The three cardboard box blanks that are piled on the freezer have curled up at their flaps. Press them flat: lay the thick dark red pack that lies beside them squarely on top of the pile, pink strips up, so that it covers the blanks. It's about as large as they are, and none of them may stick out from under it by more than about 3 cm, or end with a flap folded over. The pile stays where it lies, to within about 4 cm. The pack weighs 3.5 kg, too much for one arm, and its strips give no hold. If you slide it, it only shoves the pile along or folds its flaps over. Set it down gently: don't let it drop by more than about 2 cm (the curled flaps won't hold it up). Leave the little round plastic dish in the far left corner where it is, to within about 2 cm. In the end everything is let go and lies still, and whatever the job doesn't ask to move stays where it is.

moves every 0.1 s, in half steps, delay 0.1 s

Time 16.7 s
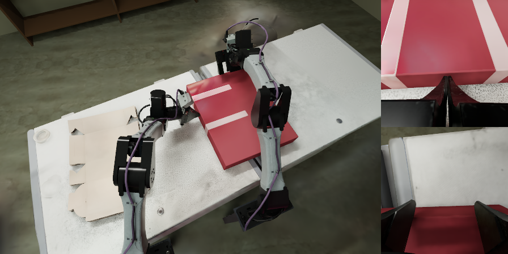C563 R545684428479573565595500531087 L511686363594519528529497404000

R571598402443522492500 L592510475503526497500
R571598402445520493500 L590510475503526497500
R568596403445520493500 L588510474506524496500
R560596403445520493500 L584512473508522496500
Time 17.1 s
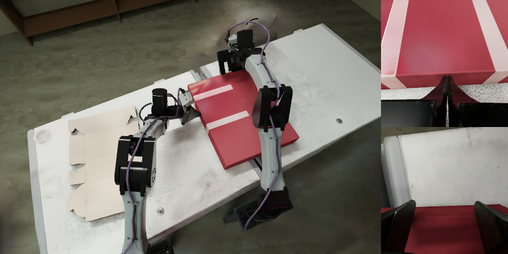C563 R548684427480573565595500530087 L513686364594520526528495404000

R549596403445518493500 L578512473506522496500
R574596395443522494500 L594512470506526496500
R573594397443522494500 L594512470506526496500
R571596396443520494500 L591512471506526496500
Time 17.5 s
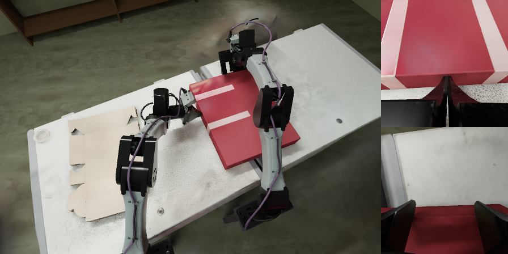C563 R550684427481574565596500529087 L514686364595520525527495404000

R560596396443520494500 L585512469506524496500
R549594399444518495500 L579512469504522495500
R543594398444516495500 L575514469504522495500
R569594391441520494500 L593514465504528495500
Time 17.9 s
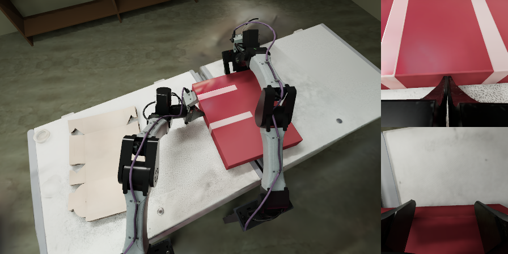C563 R553684427482574565596500527087 L516686364595519524525496403000

R568594393441520494500 L593514465504528495500
R564592391441520494500 L591514466504526495500
R557594393443518494500 L587514465504524495500
R546594395444516495500 L580516465504522495500
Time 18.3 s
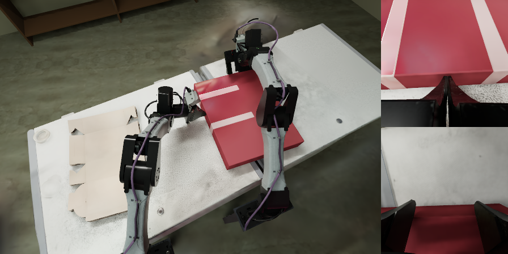C563 R556684426483575564597500525087 L518686364596519522523496403000

R541594396444516495500 L575516467504522495500
R541594398444516495500 L576516466504522495500
R565594389444520497500 L594516461502526494500
R565592389444520497500 L594516461502526494500
R562594391444520497500 L592516463502526494500
R553594392444518497500 L586516461501524496500
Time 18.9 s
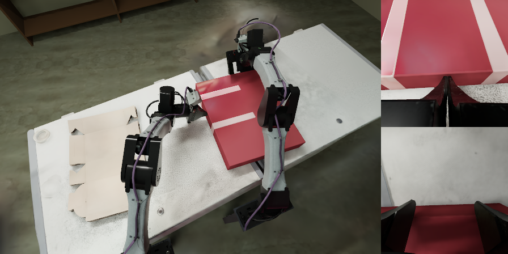C563 R558684426484576564597500524087 L520686364596519521522496402000

R542594394446516498500 L579516462501524496500
R536594394446516498500 L575518463501522496500
R536594394446516498500 L573516462501522496500
R535594396446516498500 L573518462501522496500
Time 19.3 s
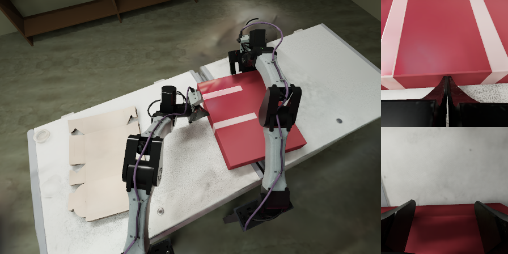C563 R560684426485576563597500523087 L521686364596519520521496402000

R561594388446520498500 L593518459499526496500
R561594388446520498500 L593518459499526496500
R559594389446520498500 L591518458501526496500
R549594392446518498500 L585518458502524494500
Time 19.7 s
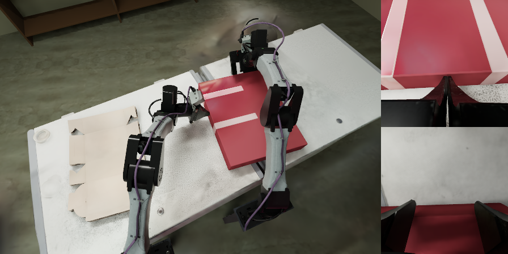C563 R562684425486576564598500522087 L522686364596519518520496402000

R538596393445516499500 L578518460501524496500
R533594395445514499500 L574518460501522496500
R531594394447514500500 L574518460499522496500
R533594395447514500500 L574518460500522494500
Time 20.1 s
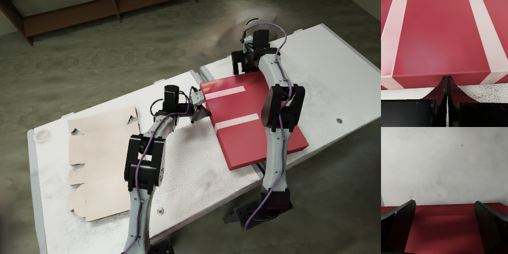C563 R564684425487576564598500521087 L523686363597519518519496402000

R552594389447518500500 L588518455500526494500
R550594388447518500500 L588518455500526494500
R550594388445518499500 L588518457500526494500
R543594390445516499500 L584520456499524496500
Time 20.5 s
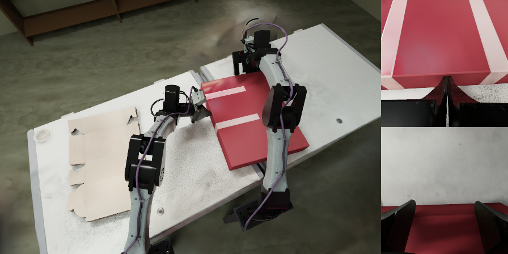C563 R565684424487576564598500520087 L524686363597519517518497402000

R536596392445516499500 L579520458499524496500
R531596394445514499500 L575520457499522496500
R531594394445514499500 L575520457499522496500
R531594394447514500500 L575520457499522496500
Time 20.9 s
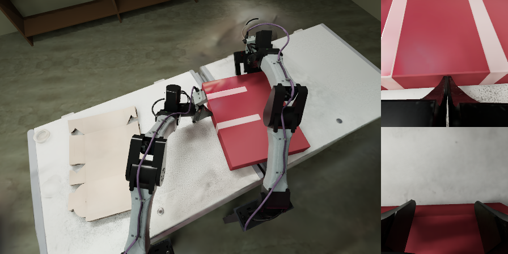C563 R566684424488576564598500520087 L525686363597519516517497402000

R531594394447514500500 L574520459499522496500
R531594394447514500500 L575520457499522496500
R531594394447514500500 L574520459499522496500
R531594394447514500500 L575520457499522496500
R531594394447514500500 L574520459499522496500
R531594394447514500500 L574520459499522496500
R500500500500500500500 L500500500500500500500
hold
R501504496 L505500498
R503508492 L508500496
R505508493 L508500496
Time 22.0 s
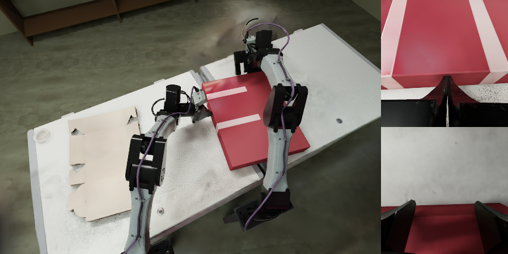C563 R566683424488575564598500520087 L525686363597519516517496402000

R505508493 L507500498
R502532501494496500500 L513510494501508498500
R500558511491492501500 L519518490501514496500
R503570499485494501500 L532518482501518496500
R506590479477496500500 L544516471502522494500
R509598452466498501500 L559514459500524494500
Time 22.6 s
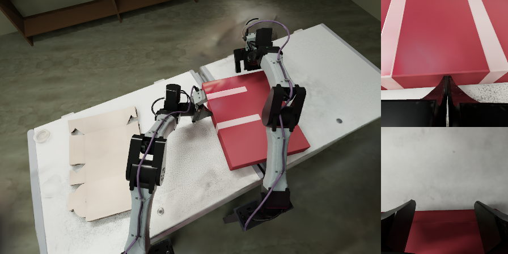C563 R566683426487575565598499520087 L525686363597519515516496401000

R513590445466498501500 L574512448499530491500
R522592433461502501500 L591512437499534491500
R533598420455504501500 L606510423498538489500
R541596415455506501500 L612510419498538489500
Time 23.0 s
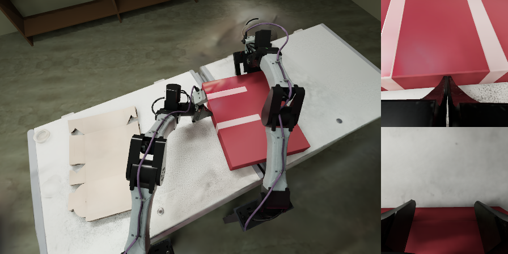C563 R566685425487577563598498522087 L525686363597519514515497401000

R549594409453506500500 L618510415497540490500
R556594403451506502500 L623510410497540490500
R548594402453506502500 L616512414497538490500
R545592397451506502500 L616512414497538490500
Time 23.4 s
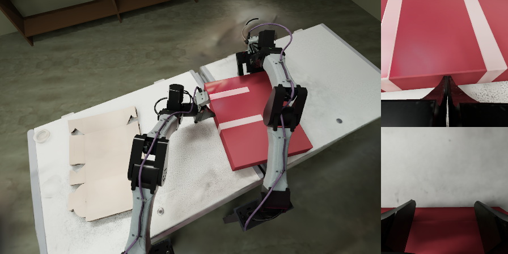C563 R570685425487577562598499522087 L528685361597519512513497401000

R545592391449506501500 L614512413499536491500
R533594395450506503500 L601512419499534491500
R537592390448506503500 L601512419499534491500
R541592385446506502500 L604510418499532491500
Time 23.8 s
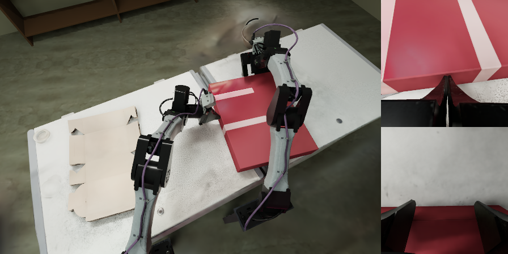C563 R575685423489578561598498521087 L533685359598519508509497400000

R535592389446506502500 L598510422499532491500
R530594392448506503500 L591512424496530492500
R537594386446508504500 L596510422498530493500
R531594388446506504500 L590510426498530493500
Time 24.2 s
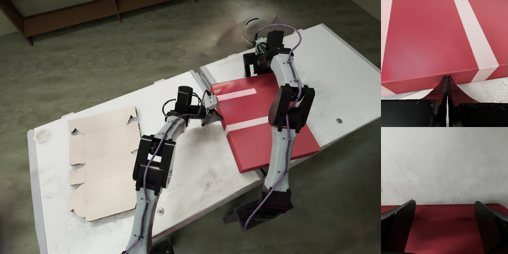C563 R578685421489579561598498521087 L536685357598518506506497400000

R526594390446506504500 L585510428498528493500
R524594392447506505500 L582510431496528492500
R530592385446508504500 L588510427498528493500
R528592387446508504500 L585510428498528493500
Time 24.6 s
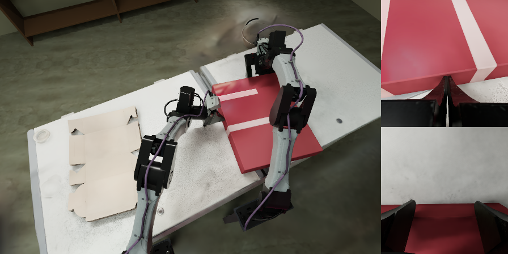C563 R579685421489579560598498521087 L538685356598518504505497400000

R528592387446508504500 L585510428498528493500
R525594388446508504500 L580510431498526493500
R520594390446508504500 L577512434498526493500
R526592384446508504500 L582512430498526495500
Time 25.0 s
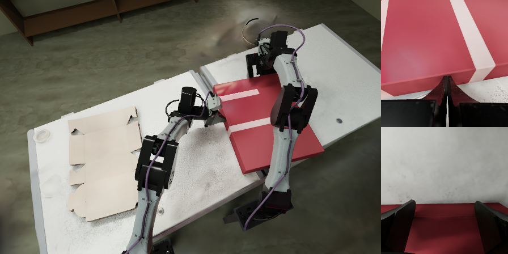C563 R580685420489579560598498520087 L539685355598518503504498400000

R526592384446508504500 L580512431498526495500
R526592386446508504500 L580512431498526495500
R523592387446508504500 L577512432498524495500
R521592388446508504500 L574512435498524495500
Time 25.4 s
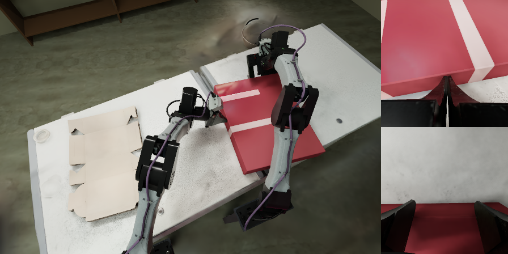C563 R581685420489580560598498521087 L540685354598518502503497400000

R518592390446508504500 L572512436498524495500
R518594390446508504500 L572512436498524495500
R518592390446508504500 L572510436498524495500
R518592390446508504500 L572510436498524495500
R518592390446508504500 L571512438498524495500
R518592390446508504500 L571512438498524495500
R521592388446508504500 L573510437498524495500
R521592388446508504500 L573510437498524495500
R521592388446508504500 L573510437498524495500
R520592390446508504500 L573510437498524495500
R520592390446508504500 L573510437498524495500
R520592390446508504500 L573512437498524495500
R520592390446508504500 L572512436498524495500
R520592390446508504500 L572510436498524495500
R520592390446508504500 L573512437498524495500
R520592390446508504500 L572512436498524495500
R520592390446508504500 L573510437498524495500
R520592390446508504500 L572510436498524495500
R520592390446508504500 L572510436498524495500
R520592390446508504500 L572510436498524495500
R500500500500500500500 L500500500500500500500
hold
R503504497 L503500497
R503506492 L504500495
R503508492 L506500496
R503508492 L506500496
R501530496492500504500 L511510500500500500500
R500552500487498506500 L518518504500498500500
R505562487481500506500 L529516496500502500500
R506578470475502506500 L541514485501506498500
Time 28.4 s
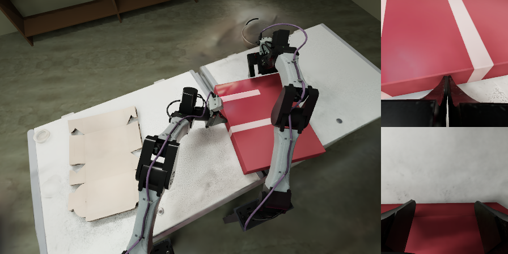C563 R582684420489580559598498521087 L540685354598518502503497400000

R508584448468502506500 L556512473501512498500
R510586438464504506500 L568510463501516496500
R518590426457504506500 L583508453501518496500
R528594415454506505500 L596506445502522494500
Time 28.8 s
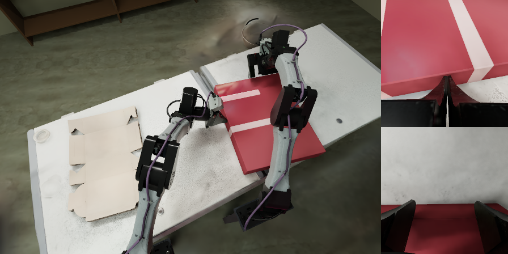C563 R582685420489581558598498521087 L540685354598518502503497400000

R536594411454506505500 L601506443502522494500
R542594411454506505500 L608506441504524495500
R546594408452508504500 L611508440504524495500
R546592406451508506500 L610506442506522494500
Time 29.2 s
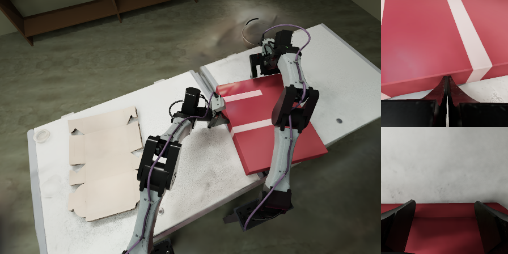C563 R585685419489581557598499520087 L543685353598518501502495400000

R534596410453506507500 L597508448506520494500
R526596414453506507500 L591508452506520494500
R519596416455506507500 L584508456506518494500
R519594418455508507500 L581510459506518494500
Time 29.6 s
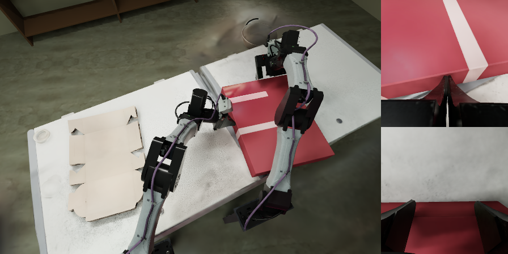C563 R591684417491583556598498520087 L549685350598518498499495400000

R516594419455508507500 L578510460506516494500
R521594418455508507500 L581510459506516494500
R526594416455508507500 L583510457506518494500
R526594416455508507500 L583510457508518494500
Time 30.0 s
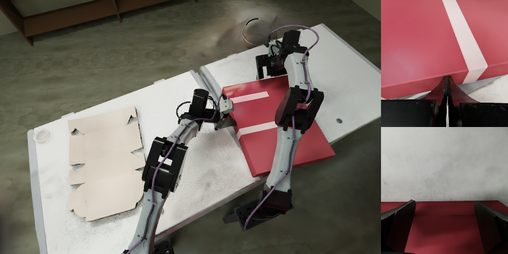C563 R592684416491583555598498520087 L550685350598518498499495400000

R523594417455508507500 L581510459508518494500
R518594419455508507500 L576510459508516494500
R514594420455508507500 L571512462508516494500
R509594422457506508500 L568512465508514496500
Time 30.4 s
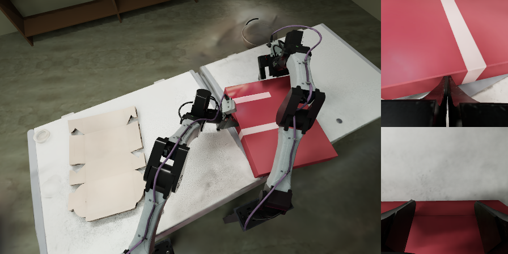C563 R594684416491583554598498519087 L552685349598518497498495400000

R509594422457506508500 L566512464508514496500
R509594422457506508500 L566512464508514494500
R509594422457508508500 L566512464506514496500
R509594422457508508500 L566512464506514496500
R507574439468504508500 L545512474506504502500
R506554453478502507500 L524512481506494508500
R505534468489500507500 L503514491505486515500
R504514482497498508500 L484512498504478518500
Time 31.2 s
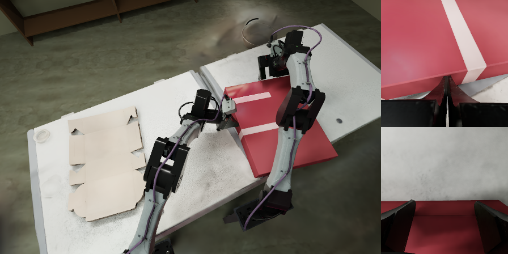C563 R594684416491583554598498520087 L552686349598519498499495400000

R499490491504498508500 L483496500493474519500
R495468502508498507500 L480482501481472517500
R514458479508498507500 L477472505474472514500
R532448458509496510500 L473472505471472511500
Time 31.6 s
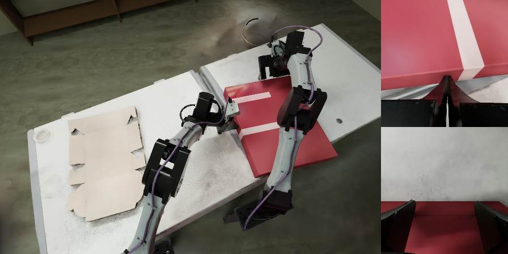C563 R594684416489582556598499520087 L551686347596527505508492401000

R548440443509496510500 L473478503467474509500
R565442432509498512500 L472484501465472509500
R563460431507496511500 L472484501462472510500
R542470436506492513500 L473480503465472509500
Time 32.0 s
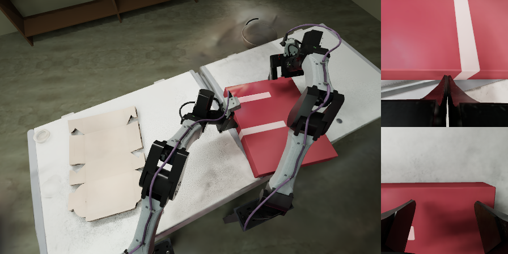C563 R603675407487580559598502518087 L550683347594532510517480404000

R523470447509488512500 L473476503468474508500
R512466453511488512500 L475472506470474506500
R512466453511490512500 L476468506473474505500
R517466453511490512500 L478462509475474504500
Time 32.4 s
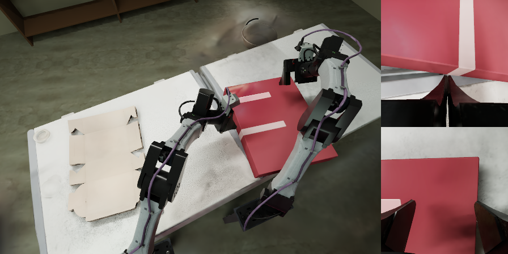C563 R611672397484579560598506518087 L548683346592537513527466410000

R518468449509492512500 L479460512475476504500
R517472447508492513500 L479458512476476502500
R513474445506494513500 L479458512478474503500
R511476445508494513500 L479458512478474503500
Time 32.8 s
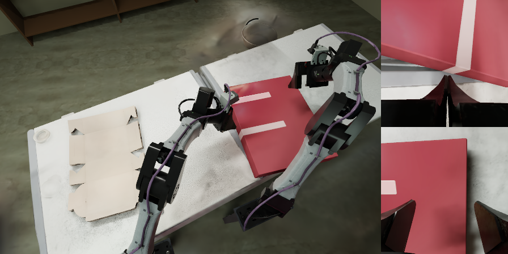C563 R618668390482577562598509517087 L547681345590541515535455418000

R509476444508494513500 L478456513478474503500
R509478444507494515500 L478456513478474503500
R511478445507496515500 L478456513478472503500
R509480444507496515500 L476456515478472501500
